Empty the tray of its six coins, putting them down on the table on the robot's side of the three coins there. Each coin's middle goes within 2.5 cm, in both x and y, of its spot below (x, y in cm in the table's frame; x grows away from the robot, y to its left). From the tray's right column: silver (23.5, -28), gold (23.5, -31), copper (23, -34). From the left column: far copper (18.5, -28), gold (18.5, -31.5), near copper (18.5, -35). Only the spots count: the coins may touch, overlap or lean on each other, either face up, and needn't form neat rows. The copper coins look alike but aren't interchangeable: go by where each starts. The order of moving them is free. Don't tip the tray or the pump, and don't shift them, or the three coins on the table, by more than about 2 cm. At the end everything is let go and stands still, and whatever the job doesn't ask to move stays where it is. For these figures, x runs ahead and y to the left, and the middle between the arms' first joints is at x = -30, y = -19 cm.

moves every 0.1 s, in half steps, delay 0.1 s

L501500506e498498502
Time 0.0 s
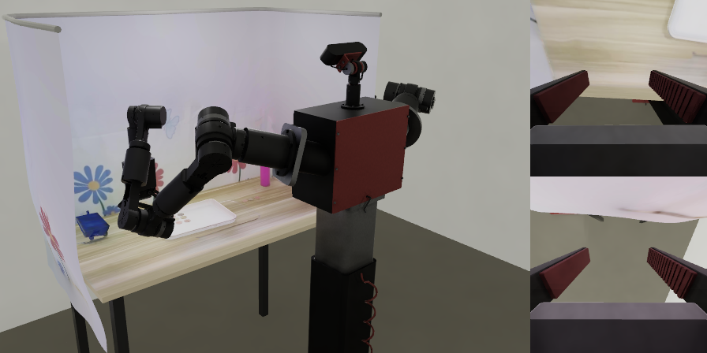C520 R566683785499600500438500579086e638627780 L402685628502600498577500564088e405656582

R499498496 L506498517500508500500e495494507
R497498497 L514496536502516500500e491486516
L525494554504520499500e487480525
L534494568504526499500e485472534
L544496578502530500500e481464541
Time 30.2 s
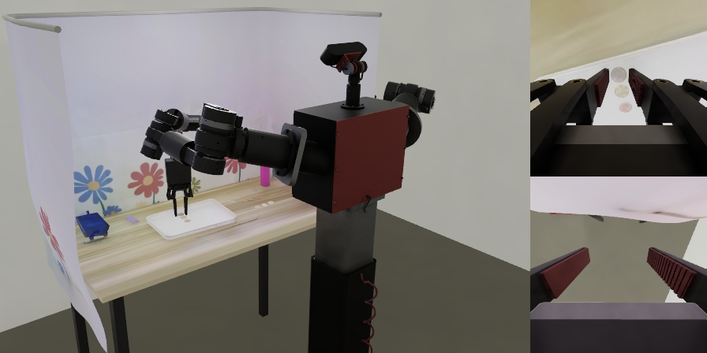C520 R566683785499600500438499579086e638627780 L417713718500600500595500530032e419602641

L498500498500500500494
L498502500500500500495
L500502500500500500494
L500502498500500500495
L498500498500500500495
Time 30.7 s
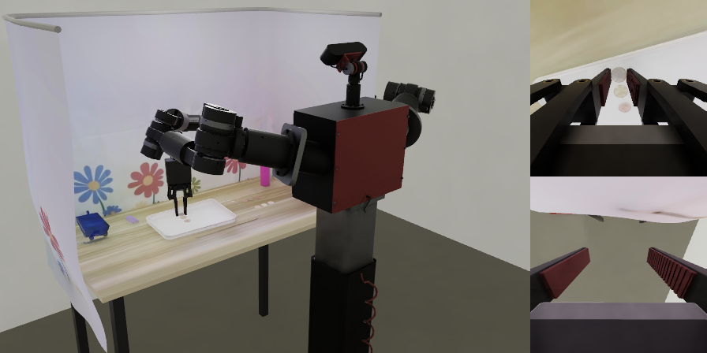C520 R566683785499600500438499579086e638627780 L417713718500600500595500530025e419602641

L500500500500500500507
hold
L502490500
L504478499
L528458506504506499500
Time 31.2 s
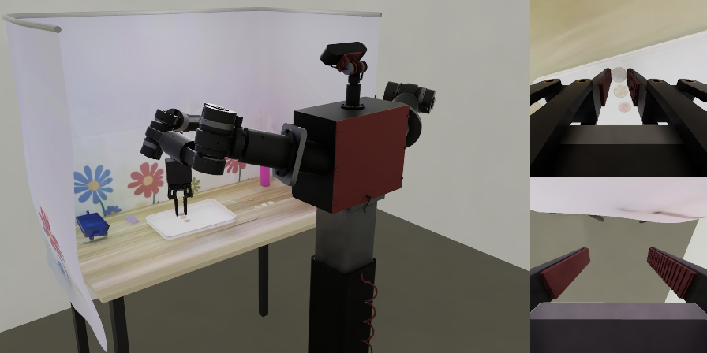C520 R566683785499600500438499579086e638627780 L417713718500600500595500530025e419601641

L550442513506512499500
L587444530510522500500
L608454543513528501500
L622472550515532501500
L627484553516532498500
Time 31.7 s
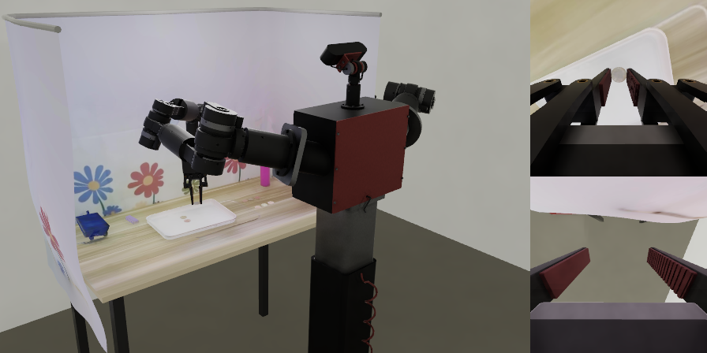C520 R566683785499600500438499579086e638627780 L435702723500600507599499515025e420594641

L629496553516532498500
L627504553515530501500
L622514550515530501500
L620522549514530499500
L602528543510524500500
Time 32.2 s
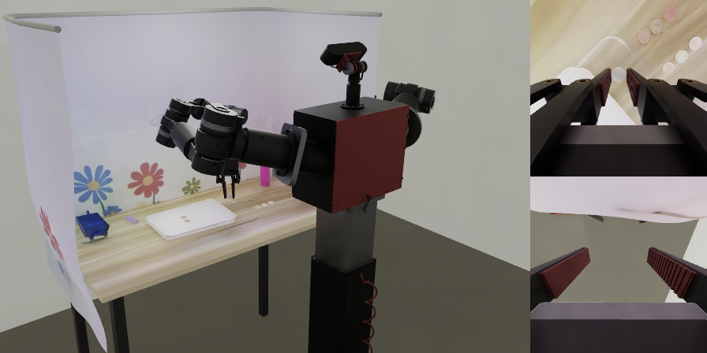C520 R566683785499600500438499579086e638627780 L464702736504598519599498490025e430594647

L588532535508520500500
L563536525506514501500
L545538517506510499500
L523530509502506500500
L509522504
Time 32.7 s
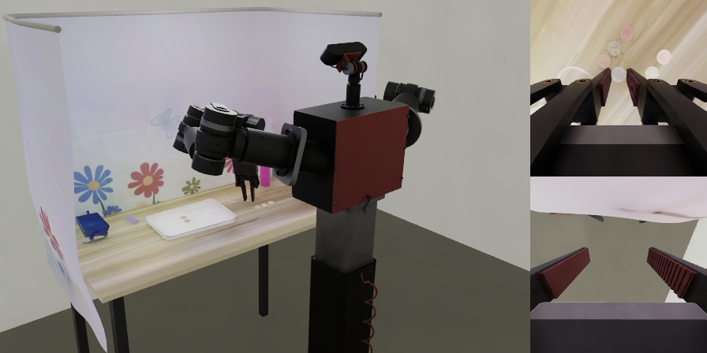C520 R566683785499600500438499579086e638627780 L484710745508596526596499473025e443601651

L504512501500500500514
L502506500500500500507
L500500500500500500505
hold
hold
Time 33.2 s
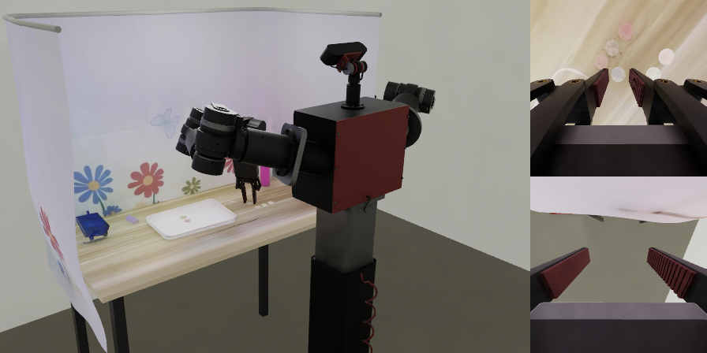C520 R566683785499600500438499579086e638627780 L485712745508596526596499472033e445602652

hold
L496490499
L493478497
L470464486498498500500
L447454475494498501500
L415452462490496502500
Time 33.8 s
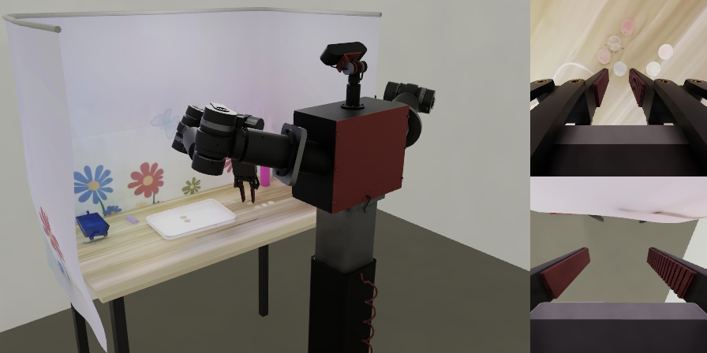C520 R566683785499600500438499579086e638627780 L483710743508597525596499472033e442600651

L397456452488494503500
L385466446489494505500
L385476444488492503500
L384486442486492503500
L384492442486492503500
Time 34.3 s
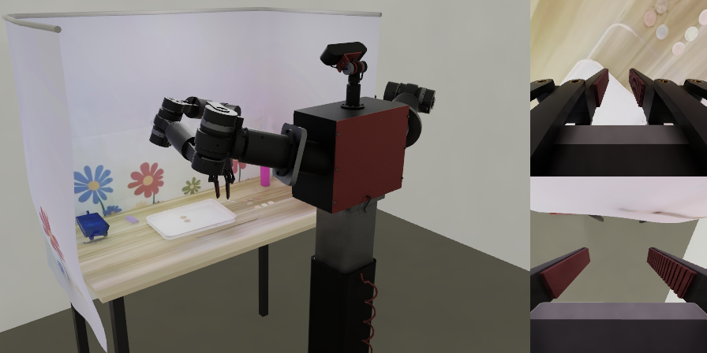C520 R566683785499600500438499579086e638627780 L455700729504599514597499477033e424593644

L384502442486492503500
L384510440486492503500
L400526447488494503500
L412536454490494502500
L438544469492496502500
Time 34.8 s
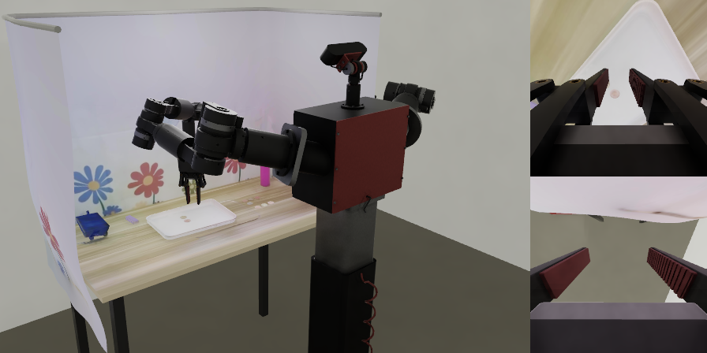C520 R566683785499600500438499579086e638627780 L428702716501600503598500482033e413592637

L461548480496496501500
L481538490
L492528494
L498512498
hold
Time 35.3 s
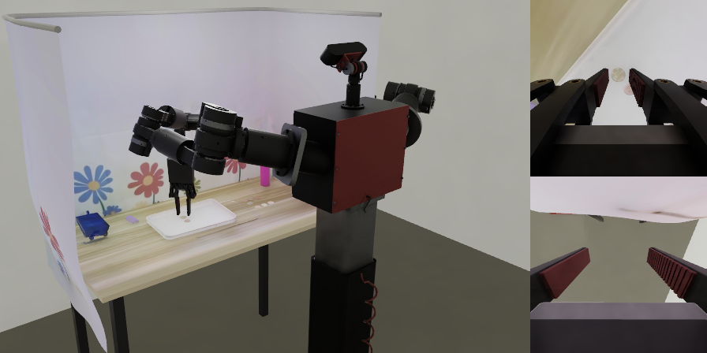C520 R566683785499600500438499579086e638627780 L420710712500600500599500484033e411597635

hold
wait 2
L500506502
L498512502
L500514500
L500512500
